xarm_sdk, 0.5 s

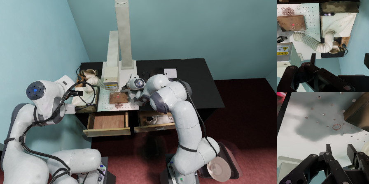R 664 69 65, 53 31 -79, -52 86 -1, 35. L 354 360 425, 52 3 -85, 1 100 4, 88. Camera -139 -8 1150, 56 -2 -83, -4 -100 0
right.set_servo_cartesian([663.9, 68.9, 64.8, -179.5, 38.0, -148.6])
right.set_gripper_position(337)
left.set_servo_cartesian([354.3, 359.7, 424.8, 177.4, 31.2, 178.0])
left.set_gripper_position(850)

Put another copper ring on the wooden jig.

right.set_servo_cartesian([671.4, 73.5, 21.2, -179.9, 37.0, -148.8])
right.set_gripper_position(334)
